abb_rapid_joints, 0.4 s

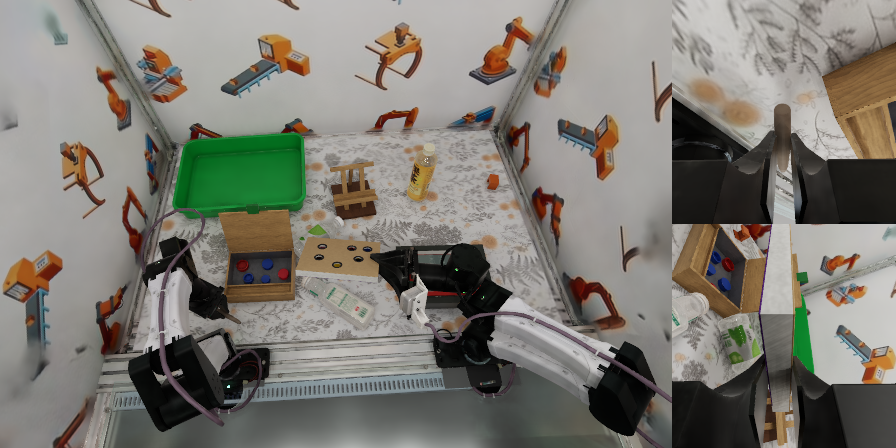R joints 41 35 14 19 -39 -64, 159 -61 208, 17 98 -4, 45 -4 89, 17. L joints 21 58 35 -64 -1 -38, 120 323 53, 6 1 -100, 87 -50 5, 11. Camera -193 27 950, 52 -1 -85, -5 -100 -2
T_ROB_R: MoveAbsJ [41.4,35.3,13.7,19.2,-39.4,-64.1], vmax, fine, tool0;
T_ROB_R: g_MoveTo 16.8;
T_ROB_L: MoveAbsJ [20.6,57.7,35.1,-63.6,-0.9,-38.5], vmax, fine, tool0;
T_ROB_L: g_MoveTo 10.9;

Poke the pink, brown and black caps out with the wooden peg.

T_ROB_R: MoveAbsJ [41.9,36.3,13.9,20.7,-39.0,-64.7], vmax, fine, tool0;
T_ROB_R: g_MoveTo 0.0;
T_ROB_L: MoveAbsJ [24.4,45.9,51.0,-73.7,10.4,-27.1], vmax, fine, tool0;
T_ROB_L: g_MoveTo 4.0;
